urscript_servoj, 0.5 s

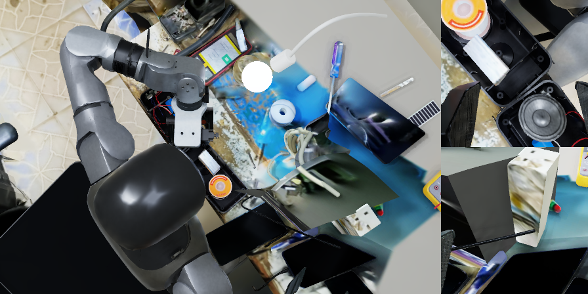R joints 24 -19 -68 -37 30 43 74, 162 -275 181, 88 37 -29, 38 -93 -5, 82. L joints -55 81 -51 -37 -25 14 -77, 137 93 123, -34 -40 -85, -77 63 1, 57. Camera 67 -94 1208, 10 13 -99, 78 -62 0
servoj([0.4126, -0.3276, -1.1839, -0.6511, 0.5271, 0.7460, 1.2837]) # right
rq_move(0) # right
servoj([-0.9672, 1.4173, -0.8951, -0.6542, -0.4395, 0.2421, -1.3452]) # left
rq_move(78) # left

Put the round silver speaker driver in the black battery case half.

servoj([-0.9742, 1.4135, -0.8884, -0.6428, -0.4477, 0.2390, -1.3518]) # left
